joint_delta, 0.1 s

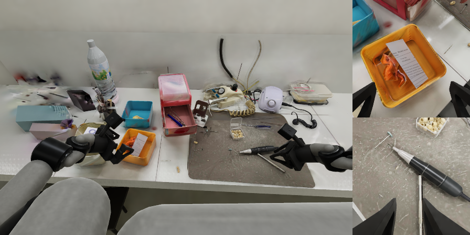R joints -18 86 -51 -108 45 3 -19, 415 -309 80, 44 44 -78, 69 -73 -1, 31. L joints 33 62 28 -138 31 39 -39, 439 251 129, 50 -50 -71, -71 -71 0, 89. Torso joints 696. Base. Camera 65 60 647, 70 0 -72, -1 -100 -1

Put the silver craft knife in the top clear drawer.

R512505500516500474498501 L500500500500500500500499 B500500500
